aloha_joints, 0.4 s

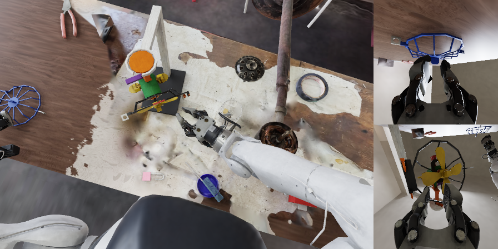R joints -133 73 120 -117 -154 1 42, 413 79 191, 39 91 -17, -92 39 2, 28. L joints 77 34 -20 -93 138 17 0, 259 732 74, 56 27 -78, -49 87 -5, 19. Camera 203 4 833, 27 7 -96, 26 -97 0
[1.337, 0.597, -0.354, -1.615, 2.413, 0.292, 0.004, 0.16, -2.316, 1.274, 2.093, -2.047, -2.687, 0.011, 0.732, 0.23]

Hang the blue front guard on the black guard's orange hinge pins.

[1.355, 0.523, -0.396, -1.565, 2.440, 0.258, 0.003, 0.15, -2.316, 1.274, 2.093, -2.047, -2.687, 0.011, 0.732, 0.23]
